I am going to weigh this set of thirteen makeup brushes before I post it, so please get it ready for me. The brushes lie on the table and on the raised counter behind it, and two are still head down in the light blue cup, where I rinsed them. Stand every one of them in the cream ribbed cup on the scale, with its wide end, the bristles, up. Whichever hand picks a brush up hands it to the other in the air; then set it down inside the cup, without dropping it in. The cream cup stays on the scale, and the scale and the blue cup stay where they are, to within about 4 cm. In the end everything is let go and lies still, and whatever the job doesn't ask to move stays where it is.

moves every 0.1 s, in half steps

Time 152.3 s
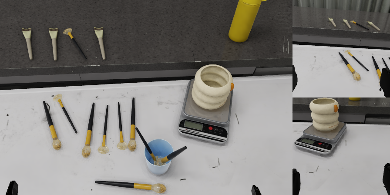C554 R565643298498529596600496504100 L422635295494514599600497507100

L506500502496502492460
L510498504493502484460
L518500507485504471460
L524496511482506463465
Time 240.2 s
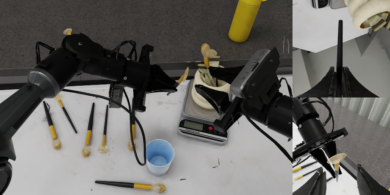C554 R523599330434524572568478570037 L516621347585552508512465593006

R496502498 L523458483493504480494
L521462485493504482494
L517468489495502486494
L512478493496500490494
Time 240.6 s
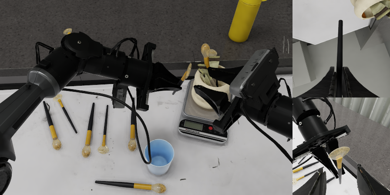C554 R523599330434524571568479570037 L518617345588547506511467594006

L506488496498500494494
L504494500
hold
hold
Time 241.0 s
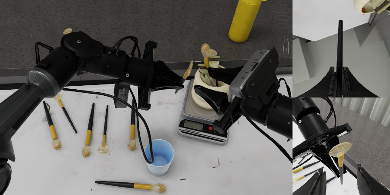C554 R523599330434524571568479570037 L519615345589545506511467594006

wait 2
R485504513502498502500
R471508525
R464508532504498504500
R470502535504502504500
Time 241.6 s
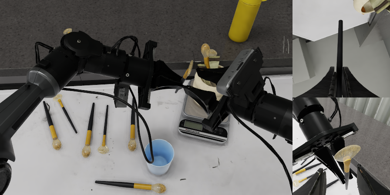C554 R518602333432524569566480573037 L519615345589545506510467594006

R479498531504504504500
R483496525
R489492518
R494490510
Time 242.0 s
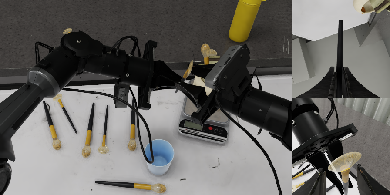C554 R515604337432524570567481572037 L519615345589545506510467594006

R498488504506500500463
R500488502506500500463
R500486500506500500479
R496488498504498500493
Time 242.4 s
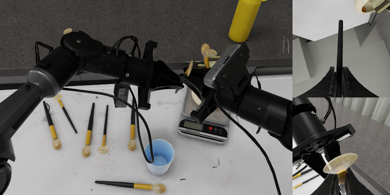C554 R515604338433524570568480571008 L519615345589545506511467594006

R496488498504498500493
R498488496504498500493
R498488498
R498490498
R498490498 L500500500500500500525
R498492496 L498498498500500500525
R498494496 L478488497500500500516
L456480496
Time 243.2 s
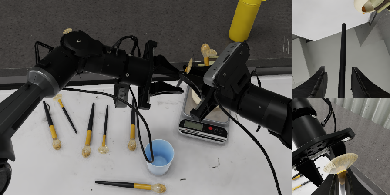C554 R515602338433522570567479571008 L518615345589545505511467594029

R507504514492502502493 L444494489508506506500
R516508535486506501493 L440510489515512513500
R524514553480510503494 L456542492523518521500
R531526564474514503493 L468570497527520527500
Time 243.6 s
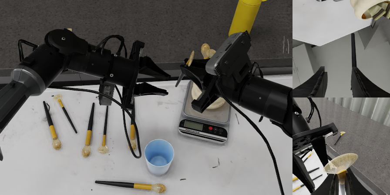C554 R516601341433524570568483571008 L511616344587549505516463592029

R524524547480512501494 L480556497521516521500
R518510547482510503494 L482568503519516523500
R514496553484510505494 L482580507521516527500
R514496545488510503494 L484570505517514523500
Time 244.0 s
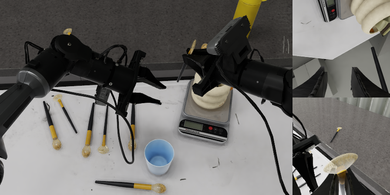C554 R517601350435530570571492570008 L508627344580559502530455584029

R510484543490510504494 L480574509519516527500
R504472544492508506494 L473580515523516529500
R506474538494508504494 L477564513519514525500
R504466536496508504494 L471566517523516527500
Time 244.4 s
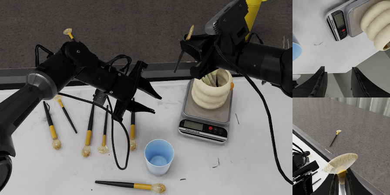C554 R516597355434532568571496570008 L506637345573568502543453577029

R502454536496508504494 L465574516525518529500
R502444538498508502494 L457580522528522535500
R504440534498508500494 L451584522528524537500
R520450535494512498494 L445578521526526539500
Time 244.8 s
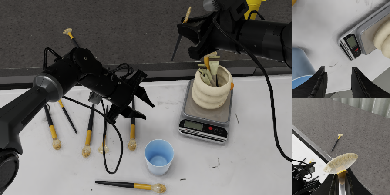C554 R514590358433533566570498572008 L501647347564577503556451567029

R534458538494518496494 L443572523528526539500
R554478539492524492494 L439562523526528539500
R570490543492528490494 L437556523528530539500
R580500546492532492494 L435548523526530541500
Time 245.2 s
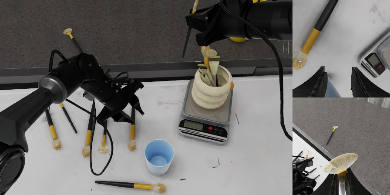C554 R519587361439545565573499569008 L493658350548588504574457551029

R584504546492532492494 L433540525526532541500
R584506544494534494494 L431532523524532541500
R586508542496534494494 L429526521524534541500
R584508542498534494494 L429516517522534543500
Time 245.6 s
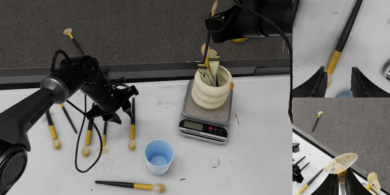C554 R529592364449554566579500561008 L486663352535593507586465537029

R580504542500532494494 L431510515518534541500
R564496537504526496494 L443504511514528535500
R558490535506524498494 L445498511515526533500
R552484534508524498494 L445496511512526535500
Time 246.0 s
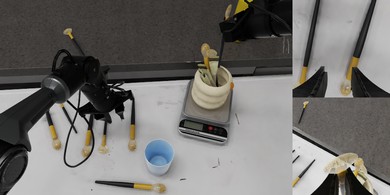C554 R537596366457561566584501554008 L479665352523597508594476523029

R550482534510524498494 L445494511513526533500
R539480532512520499494 L455492510511520527500
R529478529514516501494 L457492510511518525500
R523474527516512501494 L457490510511516525500
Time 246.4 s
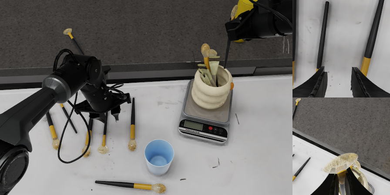C554 R541597367462564567587501549008 L475665352514599508598485514029

R521474527516512501494 L455488510511518527500
R521474527516512501494 L455484510511518527500
R521474527516512501494 L455486510511518527500
R519474527516512501494 L457490512511518527500
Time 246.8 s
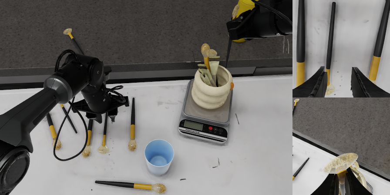C554 R542596368463563568588501548008 L473665351508599508599492508029

R515476525516510501494 L463490514509516522500
R511480519512508503494 L467488513509512518500
R506486510508504500494 L469488513509510516500
R504492504 L469492513509508514500
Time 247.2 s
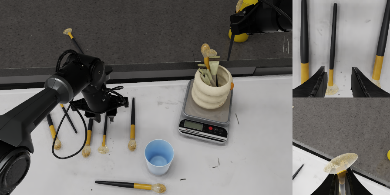C554 R543594371465560572589499545008 L472665351506600508600494505029

R500494502 L469492513509508514500
R500496500 L469492513507508514500
L473492513507506512500
L480494509506504510500
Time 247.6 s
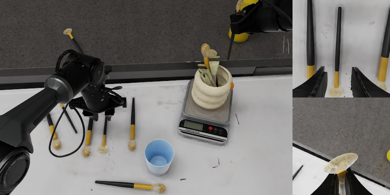C554 R543594371465559572589498545008 L470665352502599510600498502029

L486494505504502506500
L492498504
hold
hold
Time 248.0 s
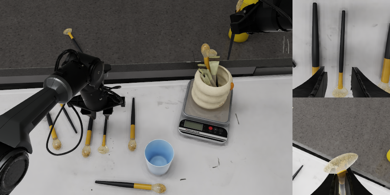C554 R544594371465559572589498545008 L468664353500599511600500501029

hold
R498528500500500500508 L502522506
R496558500 L506544510
R496560500498500500500 L505546512
R492566502 L505554512
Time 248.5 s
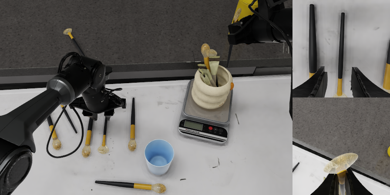C554 R544601371466560572590497544008 L469667354500599512600500501029

R492570500498498500500 L505554512
R492558500 L504544510
R492560498 L504540508
R490566498496498500500 L504536508
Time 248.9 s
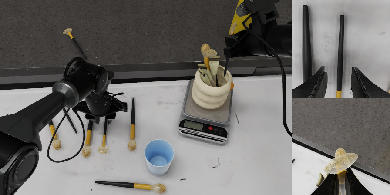C554 R545611372467560573590497544008 L469673355500599511600500501029

R490574498 L502534508
R490576498 L502532506
R490574500494498502500 L502528506
R490574500492498502500 L502524506
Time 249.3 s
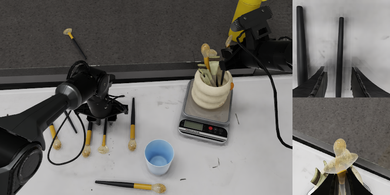C554 R545620372468560573590496543008 L470677356500599511600500501029

R490568498492498502500 L500518504500500500470
R490564496492496502500 L500512502500500500470
R488558493492496502500 L500510502500500500485
R488556491492496502500 L502510502500500500494
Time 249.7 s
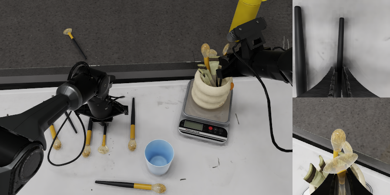C554 R545628373468560573590496543008 L470678356500599511600500501006

R488552491492496502500 L500482494500500500494
R486552489492496502500 L499454488500500500494
R485550487490494502500 L505450476496488496494
R483546487490494502500 L515452469494474492494
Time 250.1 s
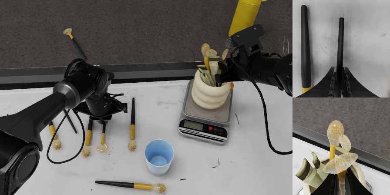C554 R545632373469560574591495542008 L469675355500599512600500501006

R483542487490494504500 L517466475493464488494
R483542485490494504500 L519480483493460484494
R483534485492494504520 L514482493495458482494
R483528485492492504520 L508480500497458482494
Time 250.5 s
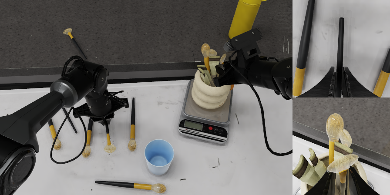C554 R545636373470561574591495541022 L471670352504600509597494523006

R491506470492492504510 L504478508499458480494
R500488454490492502500 L501476516499456480494
R505470434488494503511 L501474518501458480494
R508458422488494505511 L503470520501460480494
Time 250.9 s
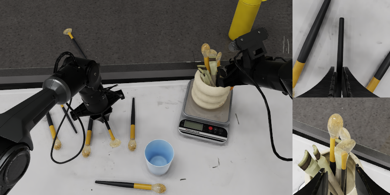C554 R547631369470561574591495541035 L470668354509599509589488544006

R501472432488494505505 L505472518503470482494
R477486431482500509500 L505468522503468482494
R455494428475504513500 L505464524503464480494
R433494427473506515500 L505460526503460478494
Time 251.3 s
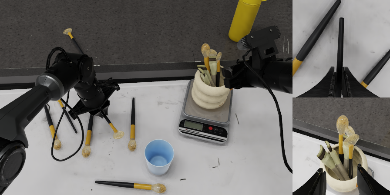C554 R546623360470562573593501537037 L469666357513598512579482559006

R421494432475506515500 L503458526503460476494
R440502449480504509500 L507464522505470480494
R442502453482504509500 L507462522505472480494
R438496455484506509500 L507460522505470478494
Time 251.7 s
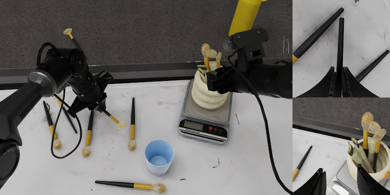C554 R535619353469565569594510533037 L468662360518597515566477571006

R446494461488504507500 L509462520505474480494
R444488463490506510500 L507458522505472478494
R440482465492506510500 L509456522503470478494
R447484470492506510500 L509458522503472478494
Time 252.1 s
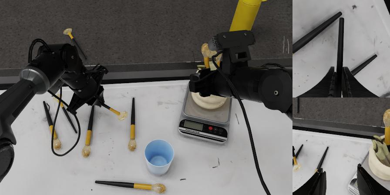C554 R524615347466565568594518529037 L467658362523596518553472580006

R447480470494508510500 L511454521503472478494
R443478469495510512500 L511450521503470476494
R453482476496508508500 L511452519505474478494
R453478476498510510500 L513448517503472474494
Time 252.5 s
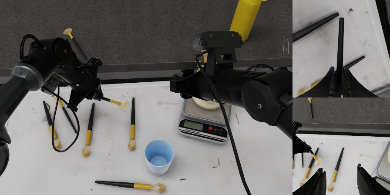C554 R515610342464564568593527524037 L467654364527594521539469587006

R449474474497512514500 L515442517503468472494
R463482480500510510500 L515452515503474476494
R463480482499512512500 L519446515503472474494
R457478484499514516500 L523438513501470470494
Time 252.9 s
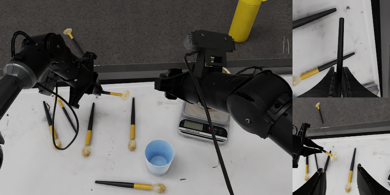C554 R507605338463561570591537516037 L467649365531592525524467591006

R453476486499520520500 L532428509500466464494
R454478490497522522500 L536422504498466462494
R466490500497526522500 L548420492496468460494
R471502511495528520500 L557418485494470460494
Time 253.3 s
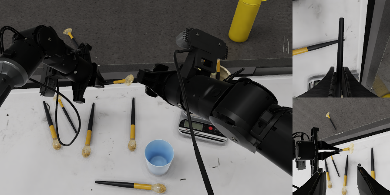C554 R500598335462556573585553503037 L470639365540587529502468595006

R483522523495530516500 L567424471490474459494
R493530532495530512500 L574434461488478461494
R499532532498524506500 L572446459488484465494
R503532532498520500500 L566456463487488469494
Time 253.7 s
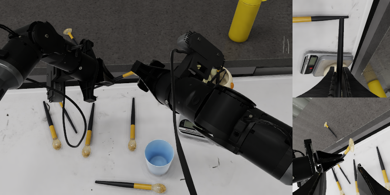C554 R498600338466555576577563488037 L477632360547583529489473596006

R507532528500516496500 L558462469489492473494
R507528526502512494500 L553466472489494475494
R509526524502510492500 L549470474491494478494
R509526522502508490500 L543474476491496480494
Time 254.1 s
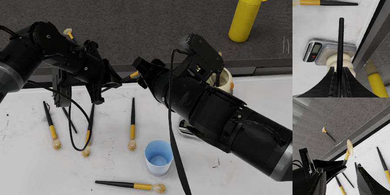C554 R499602341470555578571567479038 L483628355552581527483479596006

R507524518505506488500 L537478482493496484494
R505522516505504488500 L535478486493496484495
R505520514505504488500 L533478485493496482494
R503522514505504488500 L533476485491496482494
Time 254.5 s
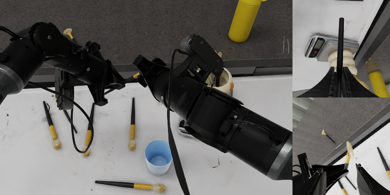C554 R499602342471555578568569476038 L485626353554580526481481596006

R503522514505504488500 L535476484491494482494
R505520514507504488500 L535476484491494482495
R505520512507502486500 L533478487493496484494
R505520512505500484500 L528482493495498484494
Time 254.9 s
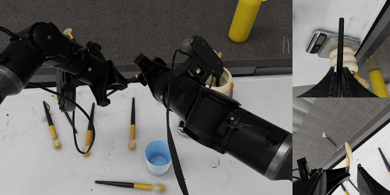C554 R499602343472554579566571475038 L486625352555579526479483596006

R503520512505500484500 L526484495495498486494
R504520510505500484500 L524484495497498486494
R506514508505500486500 L524486495497498486494
R508508506504500490500 L524486495497498488494
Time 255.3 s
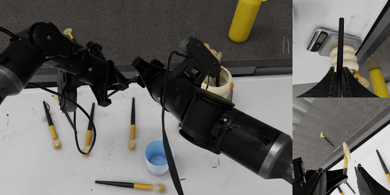C554 R499604344474554580569568476038 L487625351557578525479485597006

R508504504502502492500 L520488499496498490494
R506504502 L512490501498498492495
R504502500 L508492502
L504496504
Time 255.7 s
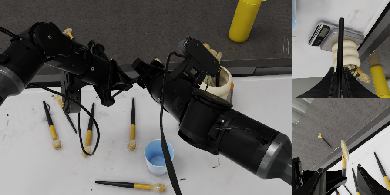C554 R499605344475554580571567477038 L489623351560577524477487597006

L500498504
hold
hold
hold
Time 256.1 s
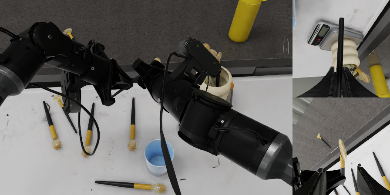C554 R500605344476555580571566476038 L490623351560576524477487596006

hold
R495510516
R489524530500498502500
R484528535
R484522537
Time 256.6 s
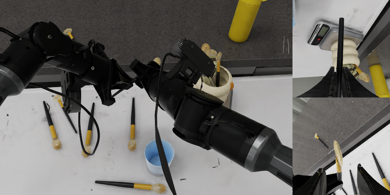C554 R498610348476556580572565475038 L490623351560576525477487596006

R486512533
R489506528502498506500
R493500520
R493496512
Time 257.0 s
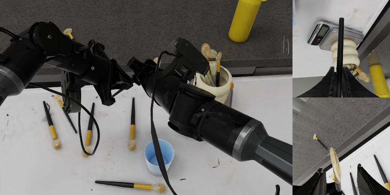C554 R497613352476556579571566475038 L490623351560576525477487596006

R496492508502498504463
R498490504502498504463
R498490502502498504479
R502496502500500502495
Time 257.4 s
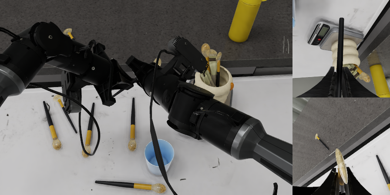C554 R496612352475555580571566476006 L490623351560576524477487597006

R504494502500500502495
R504494502502500502495
R502496500
R502496500
